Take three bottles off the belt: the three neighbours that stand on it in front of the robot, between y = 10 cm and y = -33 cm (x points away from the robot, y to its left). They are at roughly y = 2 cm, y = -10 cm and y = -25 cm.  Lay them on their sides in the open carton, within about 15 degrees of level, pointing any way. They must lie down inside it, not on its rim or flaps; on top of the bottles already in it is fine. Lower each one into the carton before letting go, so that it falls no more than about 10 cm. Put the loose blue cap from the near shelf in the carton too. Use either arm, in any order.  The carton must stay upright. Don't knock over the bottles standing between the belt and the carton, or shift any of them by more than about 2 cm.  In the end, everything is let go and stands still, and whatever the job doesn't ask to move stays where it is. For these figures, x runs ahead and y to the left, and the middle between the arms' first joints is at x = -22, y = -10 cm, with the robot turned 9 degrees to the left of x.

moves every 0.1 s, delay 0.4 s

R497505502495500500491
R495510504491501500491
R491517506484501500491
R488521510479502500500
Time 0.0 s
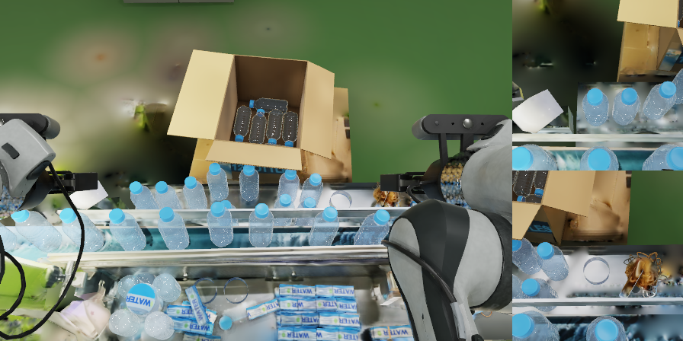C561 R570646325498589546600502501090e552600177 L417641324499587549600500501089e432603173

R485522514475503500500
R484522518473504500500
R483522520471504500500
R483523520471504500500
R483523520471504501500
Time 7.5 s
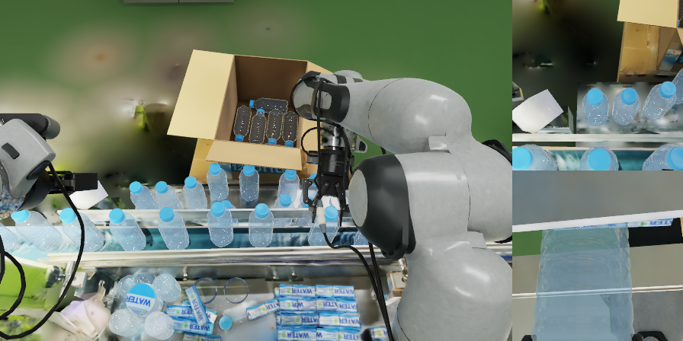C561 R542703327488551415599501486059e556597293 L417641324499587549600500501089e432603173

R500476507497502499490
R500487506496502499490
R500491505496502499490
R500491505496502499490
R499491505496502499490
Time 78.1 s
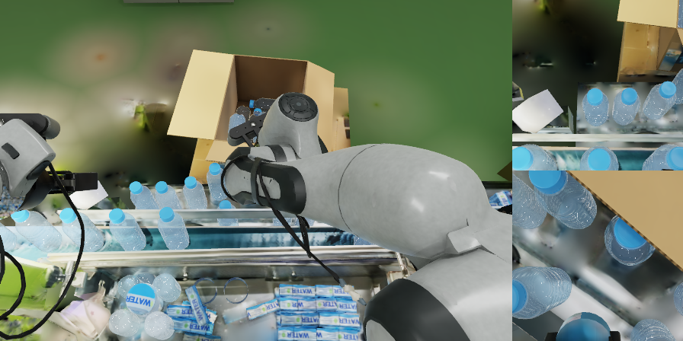C561 R501709362480597511584511553033e551579264 L417641324499587549600500501089e432603173

R495512551501512505490
R494510543501509504490
R494514544501510504490
R495517546502511504490
R496519550502513504490
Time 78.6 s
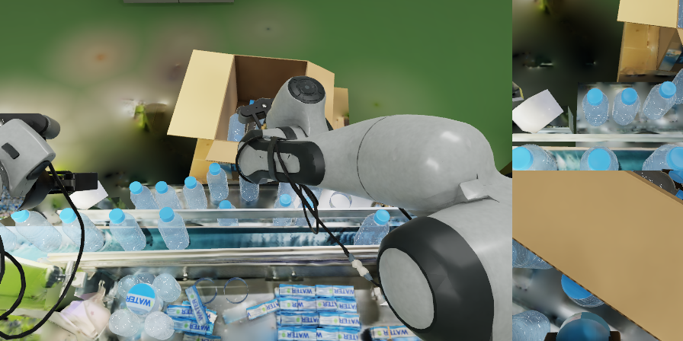C561 R504711376478596515591515540033e556584276 L417641324499587549600500501089e432603173

R495517541502510504490
R496519542502510504490
R497521544502510504490
R499523549502512503490
R497519542502510503490
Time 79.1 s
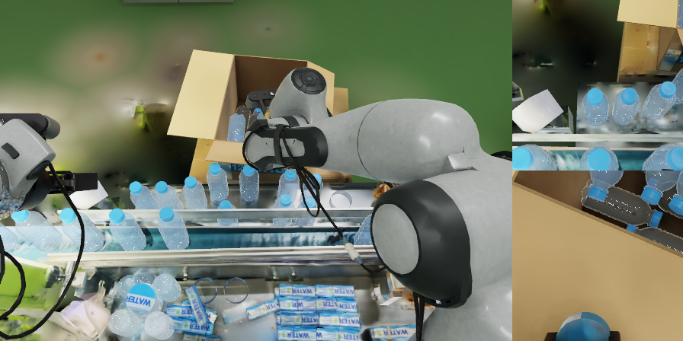C561 R505717389477596518595517527033e557590285 L417641324499587549600500501089e432603173

R496521543502510503490
R496522544503511503490
R498524548503512502490
R498520541503509502490
R497522543503509502490
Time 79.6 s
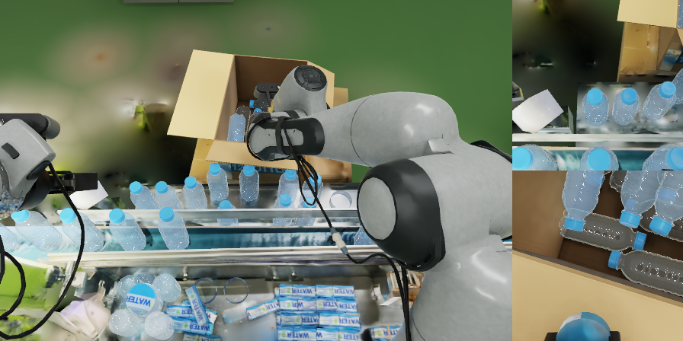C561 R507725402477595522597520513033e556599296 L417641324499587549600500501089e432603173

R498524545503511502490
R499526549503512502490
R498521542503510502490
R497523543504510502490
R497524544504511502490
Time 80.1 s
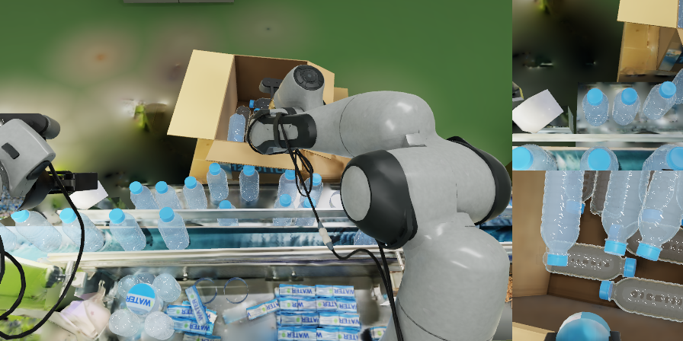C561 R509733415479594526597522499033e554609304 L417641324499587549600500501089e432603173

R499526548504512502490
R497521541504509502490
R496523542504509502490
R496526543504510502490
R497528547504512503490
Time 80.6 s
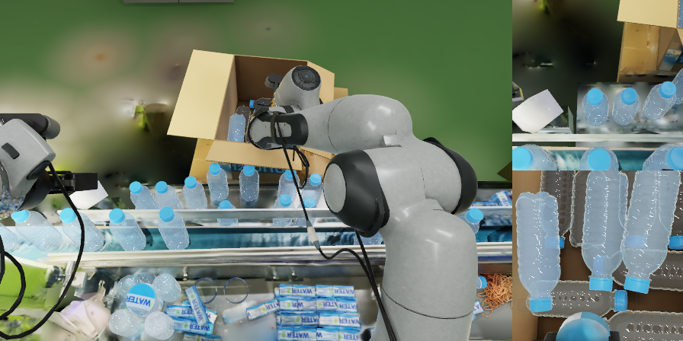C561 R511741425481594530596523487033e551619310 L417641324499587549600500501089e432603173

R495523539504509502490
R494527538503508502490
R494530537503509502490
R494528535502508502490
R493530530503506502490
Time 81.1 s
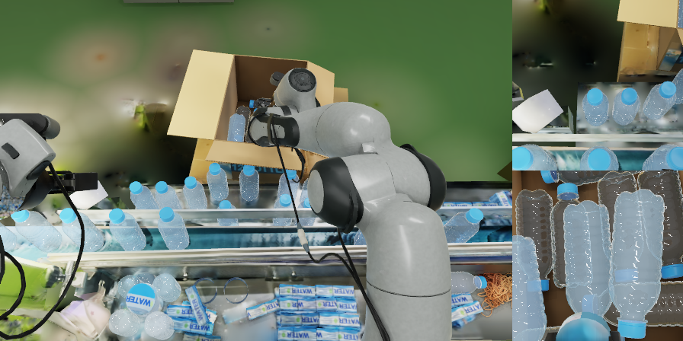C561 R514751438485592536594525475033e547636315 L417641324499587549600500501089e432603173

R491528525503504502490
R491525520502503502490
R491518516502502502490
R490513513
R489509510
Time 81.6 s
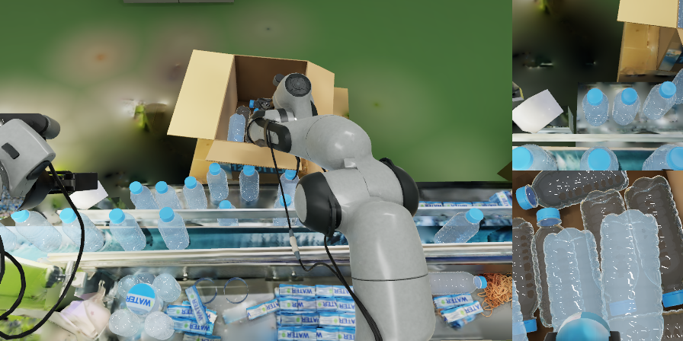C561 R515762446488592538591526468033e545650317 L417641324499587549600500501089e432603173

R489508507
R489507506
R489507505
R490506505
R490505505
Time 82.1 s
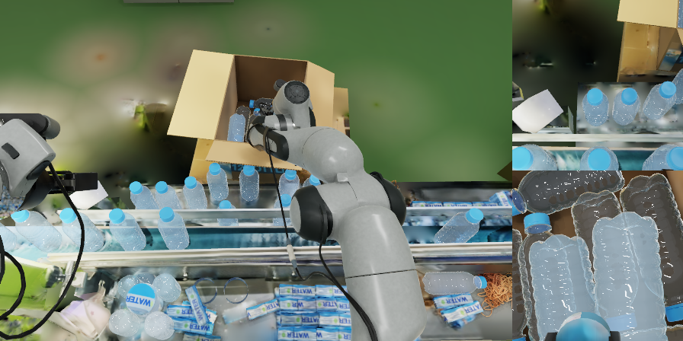C561 R516769449488591539590526466033e544662317 L417641324499587549600500501089e432603173

R490502504501500501519
R489498504501499501519
R489496504501499501519
R489495504501499501514
R490495503
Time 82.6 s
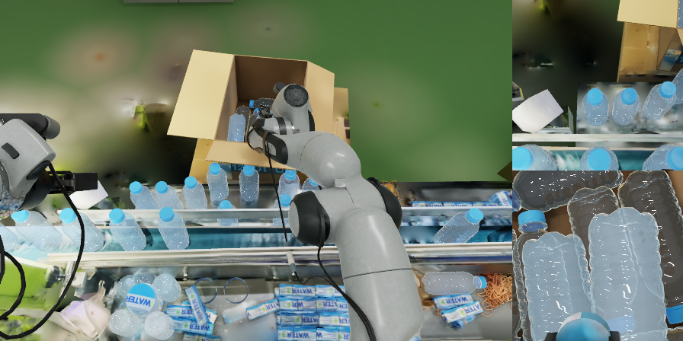C561 R516772449488591539590527466035e544666317 L417641324499587549600500501089e432603173

R490496503
R490496503
R491497502
R494499502
R498501501
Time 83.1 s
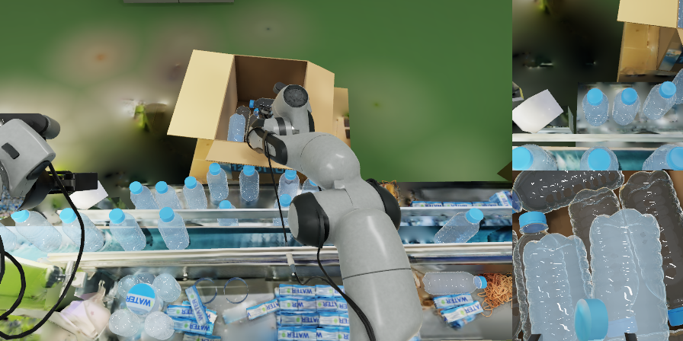C561 R515772449488591539590527466052e543667317 L417641324499587549600500501089e432603173

R501502501
R503501501
R502500500
hold
hold
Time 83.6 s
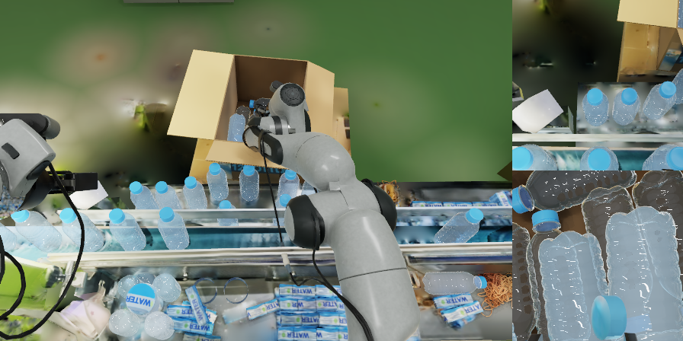C561 R513771450487591540590528467052e542668316 L417641324499587549600500501089e432603173

hold
R501486500499500500538
R501473500500501500538
R498455494498499499537
R496442486496497498525
R494434473493495497512
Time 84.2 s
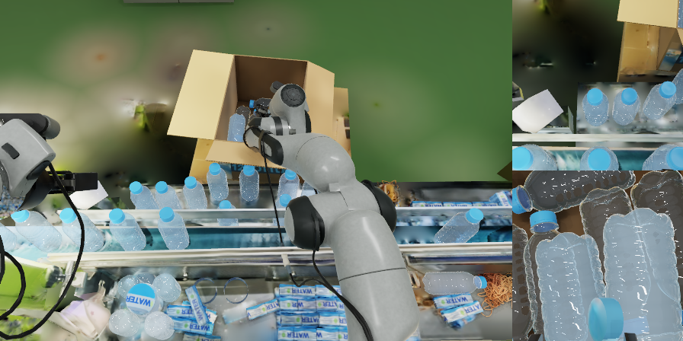C561 R513770450487591540590528467058e542665317 L417641324499587549600500501089e432603173

R493432461490493495500
R492433451487492494500
R491435445487491492500
R492441445487491492500
R494447447489492492500
